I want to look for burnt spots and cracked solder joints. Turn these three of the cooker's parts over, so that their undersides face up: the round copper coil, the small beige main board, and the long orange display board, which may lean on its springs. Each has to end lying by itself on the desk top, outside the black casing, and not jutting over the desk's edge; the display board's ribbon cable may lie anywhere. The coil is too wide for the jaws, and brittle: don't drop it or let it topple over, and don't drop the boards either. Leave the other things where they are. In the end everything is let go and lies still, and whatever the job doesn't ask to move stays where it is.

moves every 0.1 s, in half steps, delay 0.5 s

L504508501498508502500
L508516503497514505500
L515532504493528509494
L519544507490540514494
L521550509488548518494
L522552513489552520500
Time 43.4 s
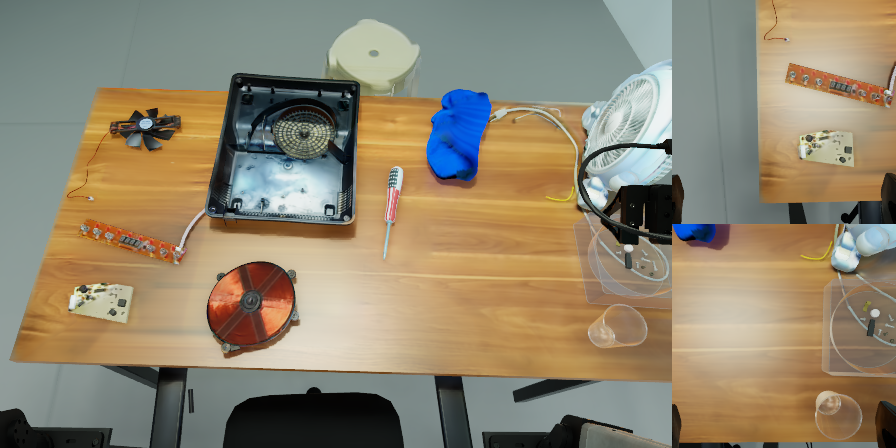C563 R603634320499590544600502499098 L382634320503590544600499497098

L522552513489554520495
L520552513491554519500
L519552509491554519495
L521552507490554518500
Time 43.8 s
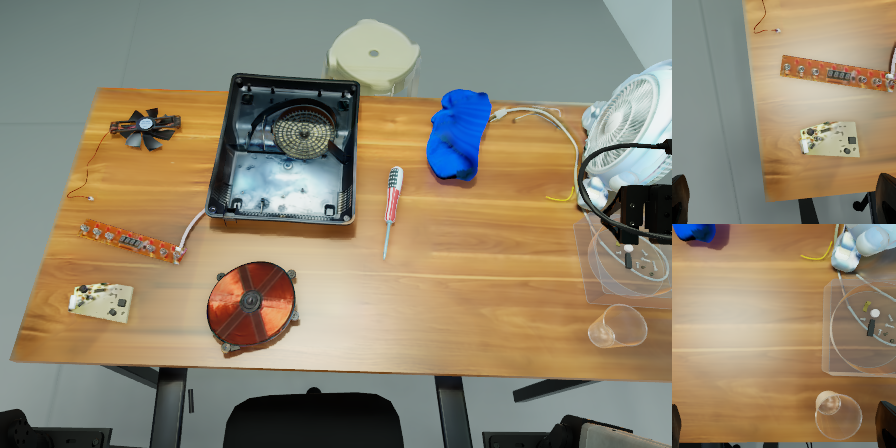C563 R603634320499590544600502499098 L384639320505592540599502485092

L523552503490554518500
L522552501490554516500
L522554499488556516500
L522554497488556516500
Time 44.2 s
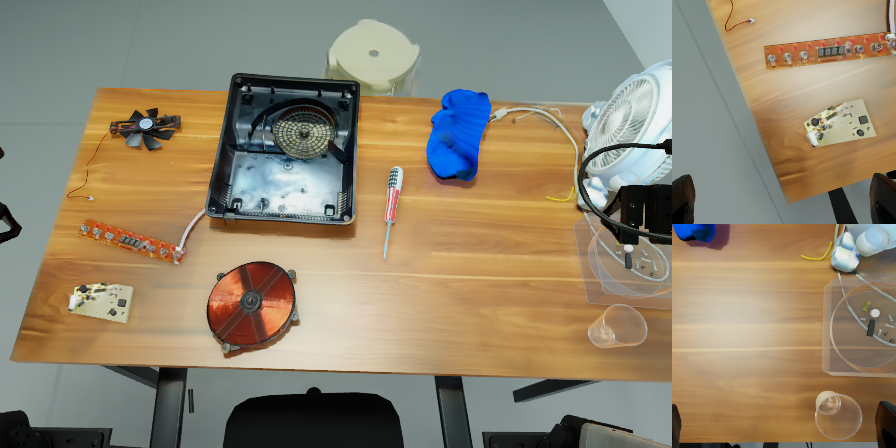C563 R603634320499590544600502499098 L388647322506594532591508460086

L523554495488556514500
L523554491488556514500
L521554489490556512500
L520554487490556512500
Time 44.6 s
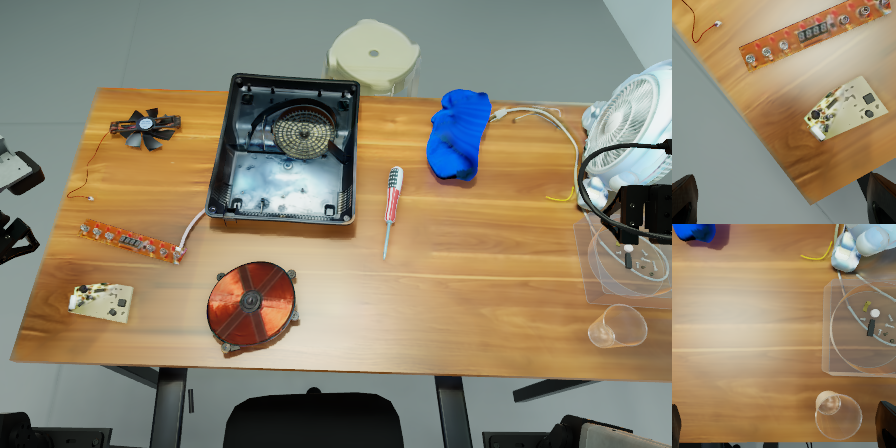C563 R603634320499590544600502499098 L392655322506597525575512435084

L520556485488556512500
L522554485488556512500
L522556481487556510500
L519556479487556510500
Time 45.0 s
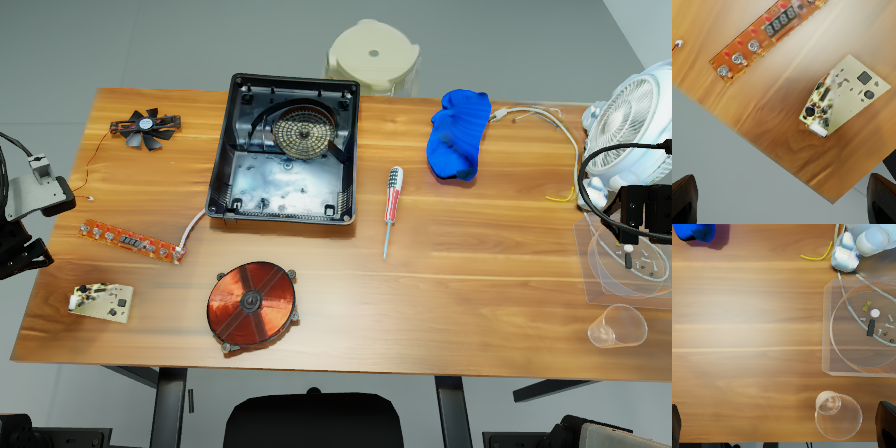C563 R603634320499590544600502499098 L395662321506598518556512418084

L519556475485556510500
L517554475485554508500
L511540480489542506500
L507536481491534505500
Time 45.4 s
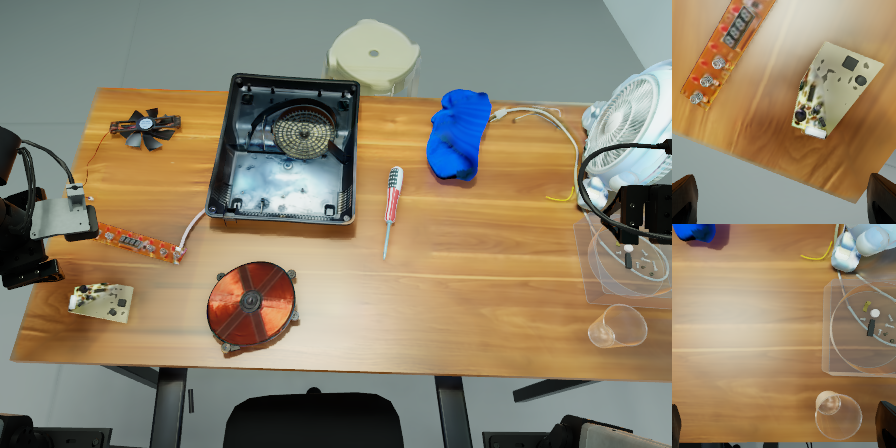C563 R603634320499590544600502499098 L399671319504599511529509405084

L507532481490530503500
L507534479488528504500
L505530479488524504500
L505526479490522503500
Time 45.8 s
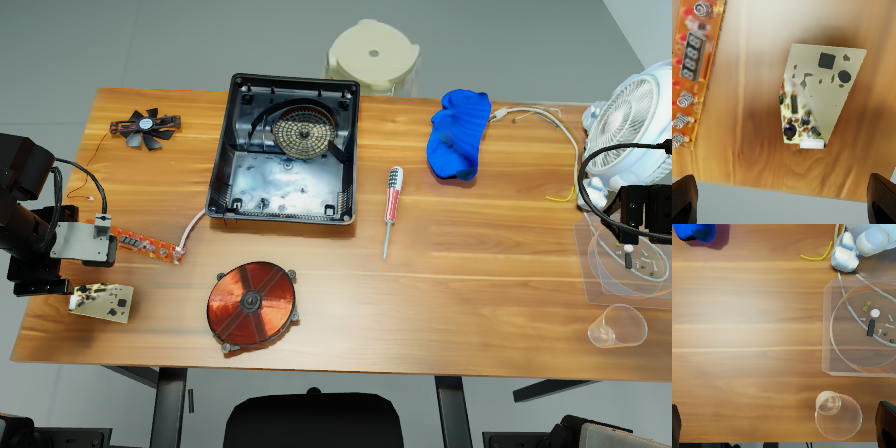C563 R603634320499590544600502499098 L402678317502600506506506400084

L503522481490516503500
L501522482492512501500
L500524484492508501500
L500526484492506501500
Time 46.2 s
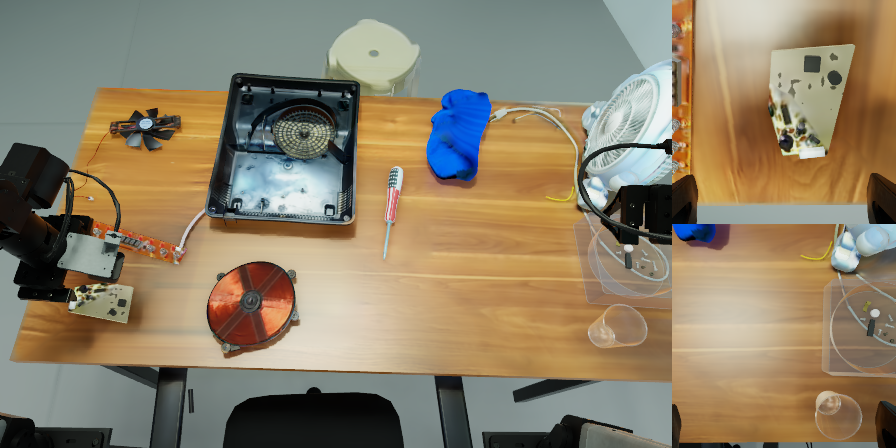C563 R603634320499590544600502499098 L403682316501600504493504400084

L502518486492504501500
L502514486492504501500
L500510486492504501500
L500510484492504501500
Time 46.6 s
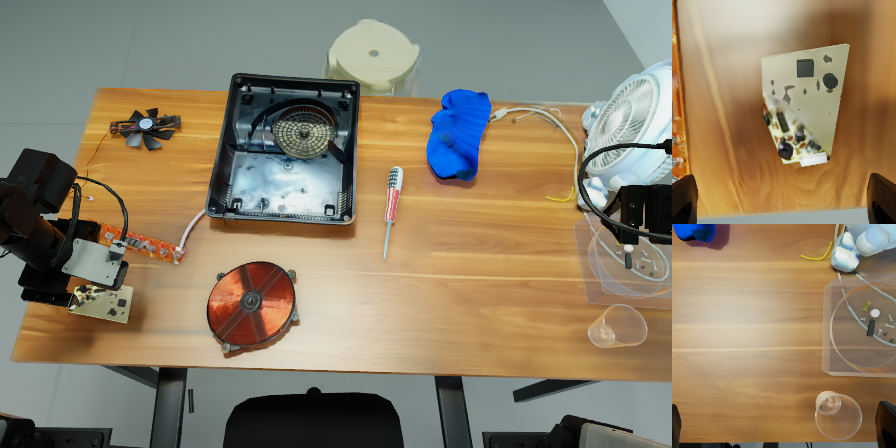C563 R603634320499590544600502499098 L404685315500600503486503401084

L499508482490502501500
L499510482490502501500
L499508482490502501500
L498506484492502501500
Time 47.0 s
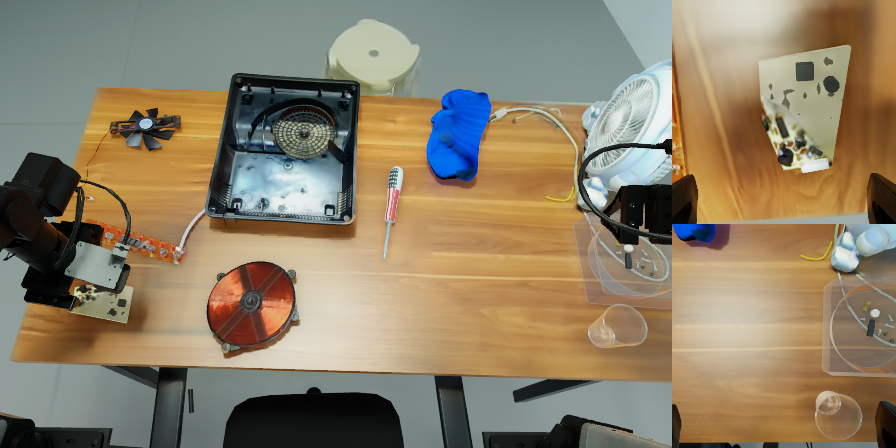C563 R603634320499590544600502499098 L404686316500600503485503401084

L498502488
L499500492
hold
hold
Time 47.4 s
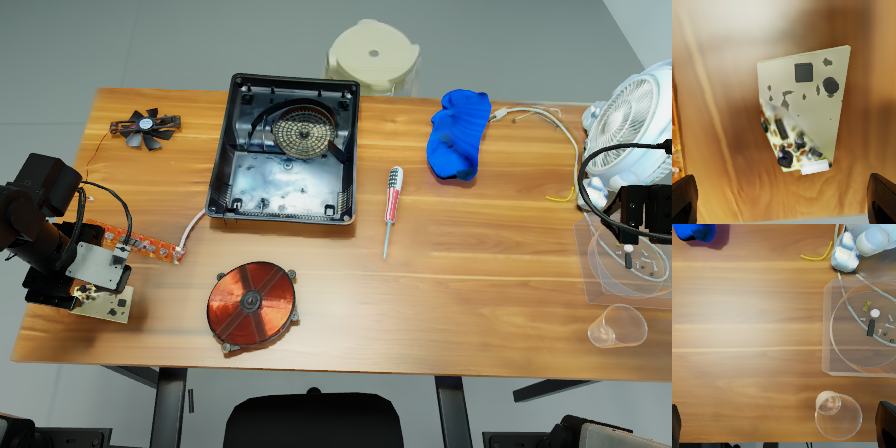C563 R603634320499590544600502499098 L404687315500600502484502401084

hold
hold
hold
L502512500
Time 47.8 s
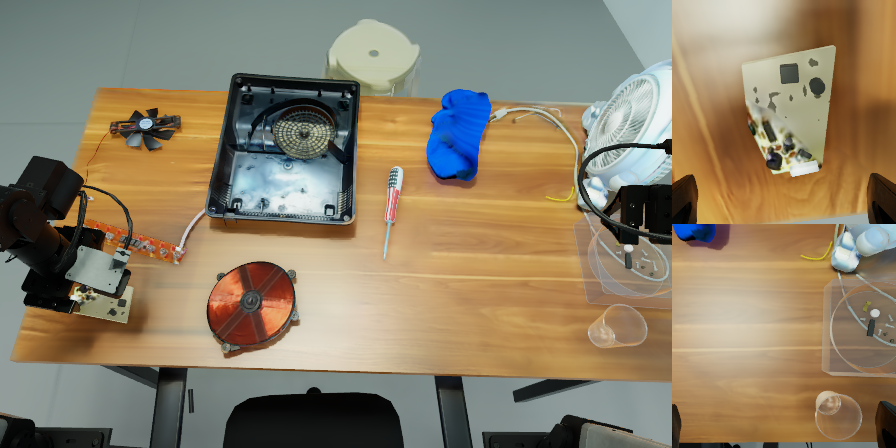C563 R603634320499590544600502499098 L403688314499600499483499401084

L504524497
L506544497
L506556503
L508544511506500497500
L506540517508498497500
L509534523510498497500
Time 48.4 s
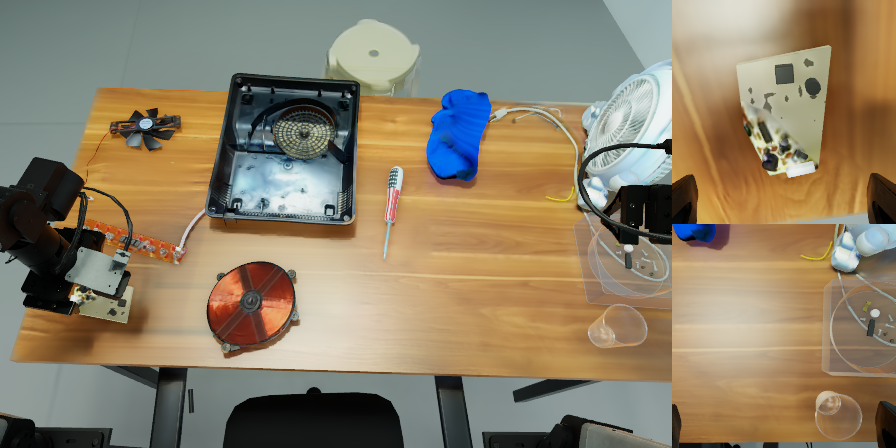C563 R603634320499590544600502499098 L403689312499600497483497401084

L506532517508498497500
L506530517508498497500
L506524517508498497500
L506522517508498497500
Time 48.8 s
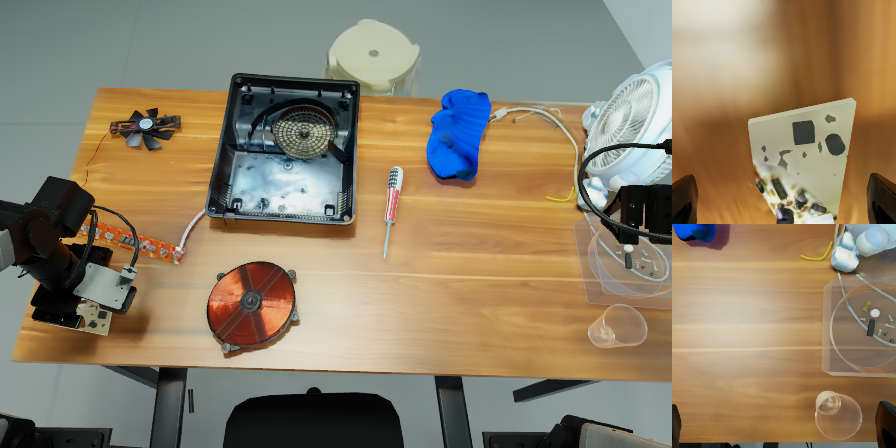C563 R603634320499590544600502499098 L403696310498600495482495402084

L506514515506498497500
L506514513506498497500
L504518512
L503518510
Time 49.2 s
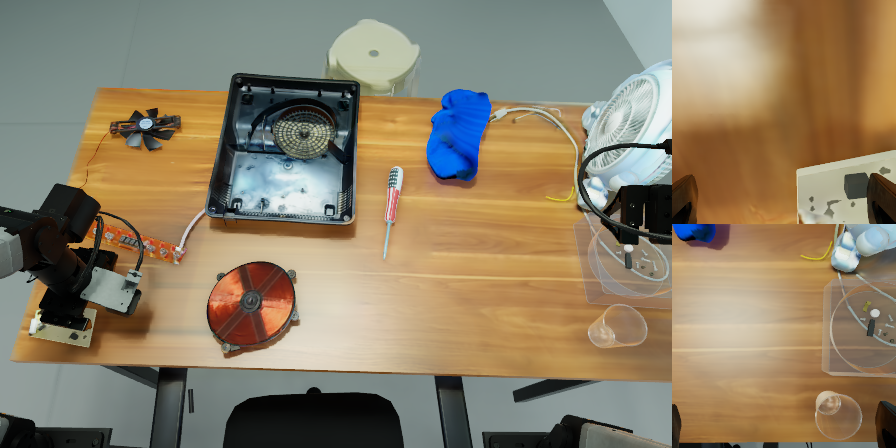C563 R603634320499590544600502499098 L404702310499600497482496402084

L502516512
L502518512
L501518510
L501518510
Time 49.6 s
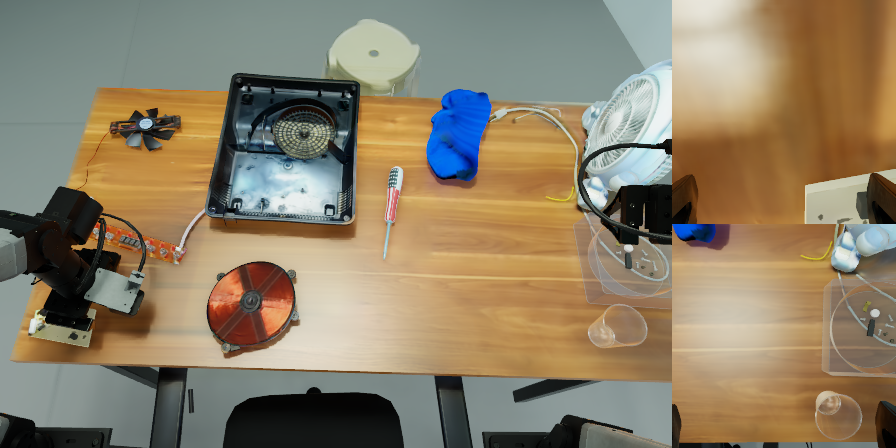C563 R603634320499590544600502499098 L404704311500600498482497402084

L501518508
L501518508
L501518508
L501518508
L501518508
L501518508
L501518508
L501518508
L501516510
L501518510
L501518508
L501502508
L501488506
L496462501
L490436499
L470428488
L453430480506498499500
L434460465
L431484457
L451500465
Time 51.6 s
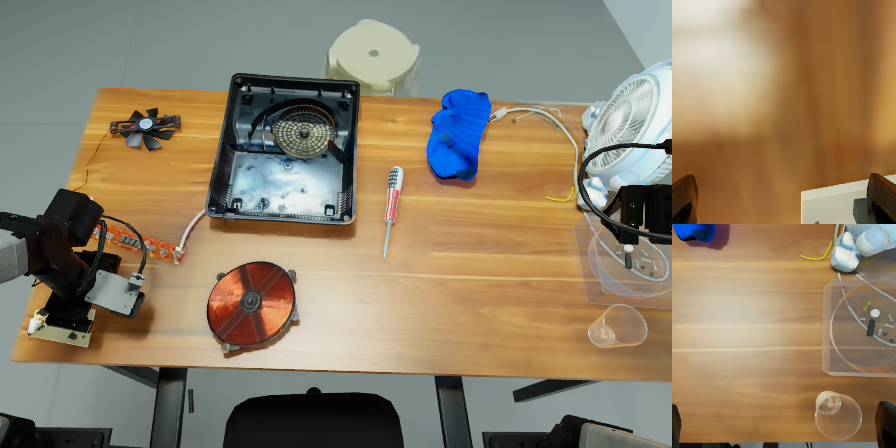C563 R603634320499590544600502499098 L404703310499600497482497402084

L468520476
L481530491
L484532498
L487528510508500501500
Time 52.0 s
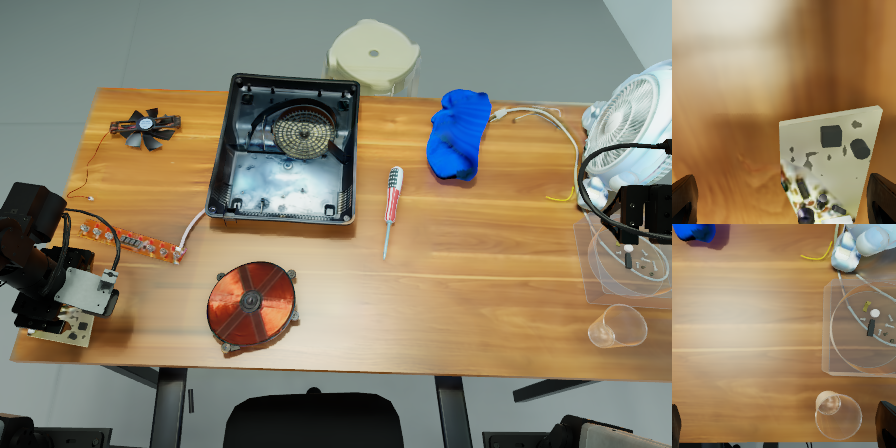C563 R603634320499590544600502499098 L395694306500600500485500401084

L492524517510498501500
L494526517508498501500
L494518517506498501500
L494516517506498501500
